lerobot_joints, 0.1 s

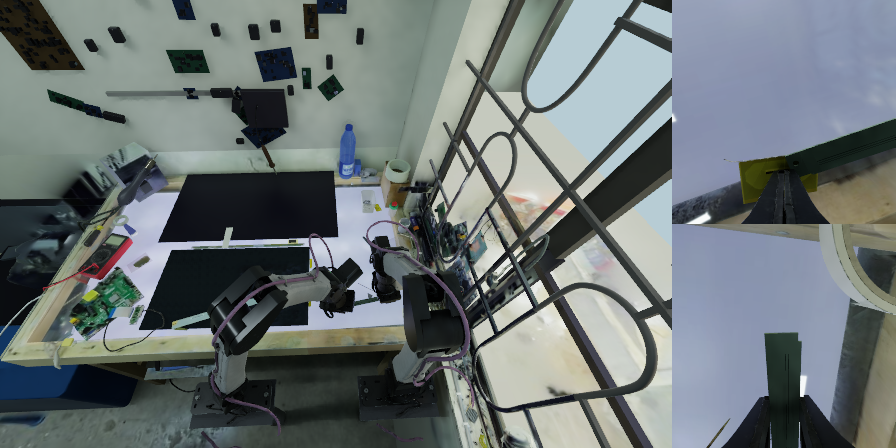R joints 4 96 52 -47 9 88, 264 -226 38, 0 -16 -99, -99 -12 2, 14. L joints -50 111 64 -29 4 -38, 241 -81 16, 10 -23 -97, -23 -95 20, 0. Camera -92 -28 878, 62 -4 -79, -4 -100 2
{"right_j1.pos": 4.2, "right_j2.pos": 95.6, "right_j3.pos": 51.9, "right_j4.pos": -46.8, "right_j5.pos": 9.1, "right_j6.pos": 87.6, "right_grip.pos": 16, "left_j1.pos": -49.8, "left_j2.pos": 111.1, "left_j3.pos": 64.5, "left_j4.pos": -29.3, "left_j5.pos": 4.0, "left_j6.pos": -37.7, "left_grip.pos": 0}

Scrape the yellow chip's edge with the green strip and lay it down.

{"right_j1.pos": 5.8, "right_j2.pos": 97.7, "right_j3.pos": 52.9, "right_j4.pos": -45.6, "right_j5.pos": 8.4, "right_j6.pos": 89.7, "right_grip.pos": 0, "left_j1.pos": -49.8, "left_j2.pos": 111.2, "left_j3.pos": 64.3, "left_j4.pos": -30.0, "left_j5.pos": 3.8, "left_j6.pos": -37.7, "left_grip.pos": 0}
